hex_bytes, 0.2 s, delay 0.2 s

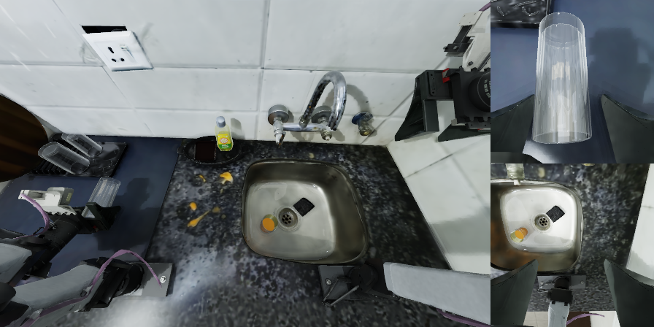R 360 247 216, 1 90 43, 100 0 -2, 87. L -463 517 139, 1 46 89, 100 -2 0, 86. Camera 543, 0 86 51, 100 0 0

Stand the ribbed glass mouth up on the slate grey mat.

80080080080080080000080080080080280B80F00B
